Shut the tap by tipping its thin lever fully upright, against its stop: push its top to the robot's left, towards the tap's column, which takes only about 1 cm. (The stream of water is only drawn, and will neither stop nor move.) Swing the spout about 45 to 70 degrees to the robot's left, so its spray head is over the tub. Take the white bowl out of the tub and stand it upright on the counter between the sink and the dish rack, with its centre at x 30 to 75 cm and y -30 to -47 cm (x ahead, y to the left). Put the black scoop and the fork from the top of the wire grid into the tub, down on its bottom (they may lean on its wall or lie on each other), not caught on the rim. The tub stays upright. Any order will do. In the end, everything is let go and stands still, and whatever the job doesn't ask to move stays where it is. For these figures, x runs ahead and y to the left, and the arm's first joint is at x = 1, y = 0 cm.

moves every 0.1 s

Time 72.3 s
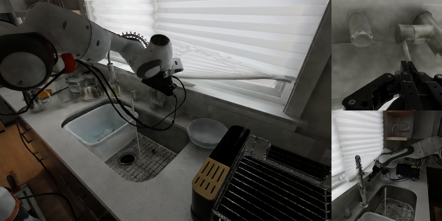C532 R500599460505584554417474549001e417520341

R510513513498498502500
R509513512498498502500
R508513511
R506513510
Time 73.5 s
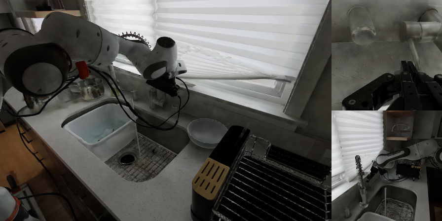C532 R503603464503585552416473548001e422525345

hold
R500498499
R499498499
R499499499
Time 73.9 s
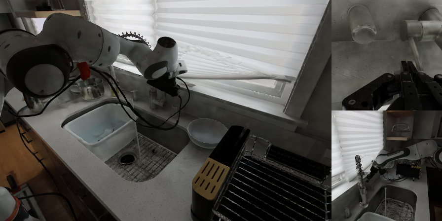C532 R503603464503585552416473548001e422526345

R498500499
R498500499
R498500499
R498500498
R499500498
R499500498
R499500498
R499500498
R499500498
R499500498
R499500498
R499499498
R499499498
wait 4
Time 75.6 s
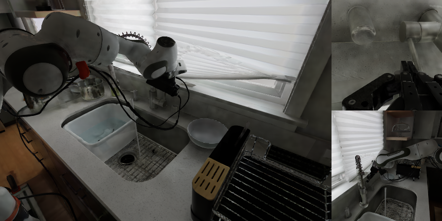C532 R503603464503585552416473548001e422525345

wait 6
R500501504
R500502507
R500503509
R498503511
R497504513
R497504513
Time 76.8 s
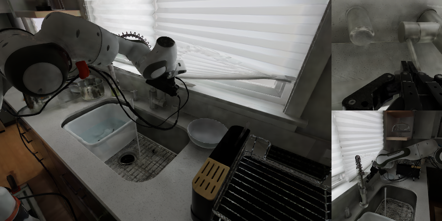C532 R502603464503585552417473548001e421525345

R496504513
R496504513
R497504513
R496504513
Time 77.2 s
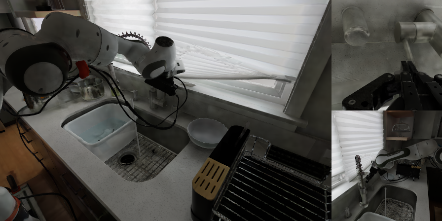C532 R501603465502585552417473548001e421525345

R494504515
R493504516
R492503516
R492503516
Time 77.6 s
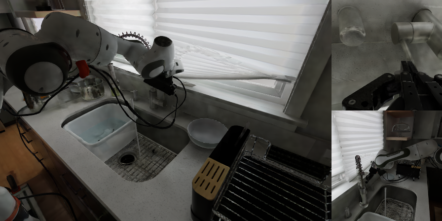C532 R500603467502586552417473548001e421525346

R491503516
R489503518
R500500500500500500500
hold
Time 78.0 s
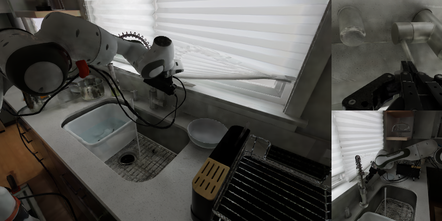C532 R500603467503586552417473549001e421525346

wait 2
R505498493
R510497485
R510490473500500500522
R507483464500499500522
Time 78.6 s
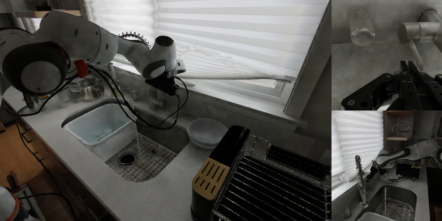C532 R503602462504586551417474550007e420524344

R501484469500498501520
R494477464500498501540
R488473460501497501533
R484468453501497501540
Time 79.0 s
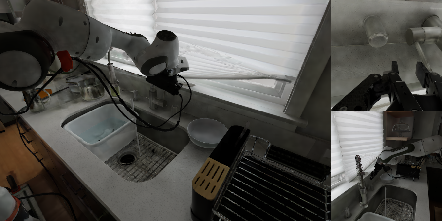C532 R505596451504586551418474551033e416518339

R483465448501497501540
R484474462500498501540
R486485478500498501539
R488495493501497501530
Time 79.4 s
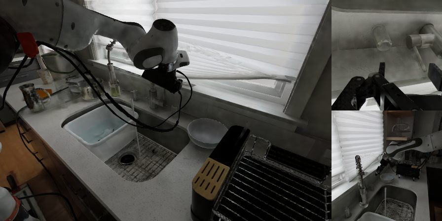C532 R503588439505586550418475551066e409512333

R490501502502497501522
R494502504502497501513
R496500504502497500505
R499498504
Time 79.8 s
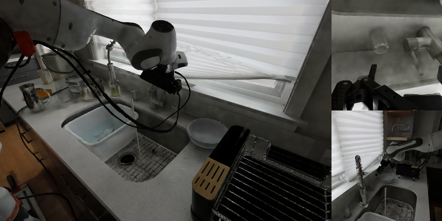C532 R501589439503586551417474550084e408511332

R500498503
R501498502
R501499502
R501499501
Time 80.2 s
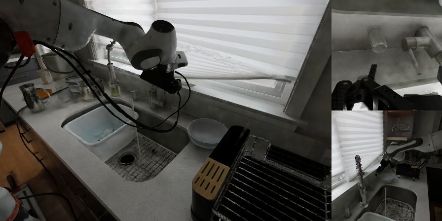C532 R500588440503586551417474548084e408511332

R501499501
R501499501
R501499501
R501499501
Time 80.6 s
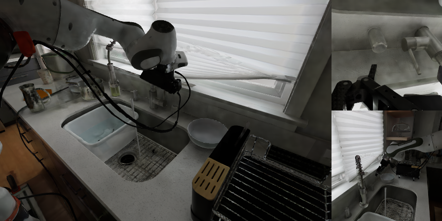C532 R500588440503586551417474548084e408511332

R501499501
R501499501
hold
hold
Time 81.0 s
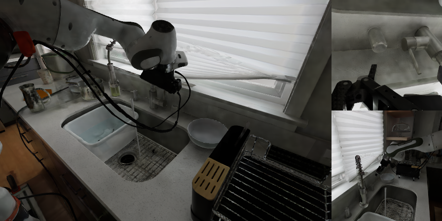C532 R500588440503586551417474548084e408511332

hold
hold
hold
hold
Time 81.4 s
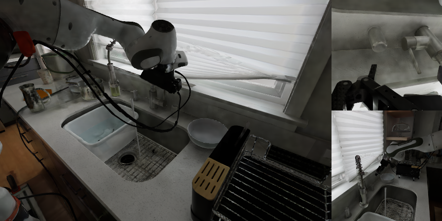C532 R501588440503586552416474548084e408511332

done
